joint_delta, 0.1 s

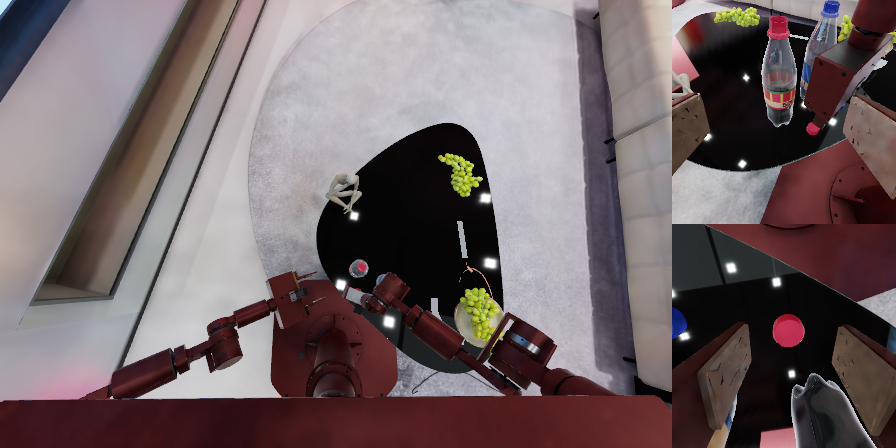R joints 125 -93 -144 -55 10 61 -109, 215 -95 77, 2 6 -100, 37 93 7, 44. L joints 78 74 -25 -81 -18 0 22, 256 55 242, 33 -82 -47, -93 -37 0, 74. Base. Head 0 76. Camera 271 -1 995, 24 -1 -97, 0 -100 1

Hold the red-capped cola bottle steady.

R460535509358481590510530
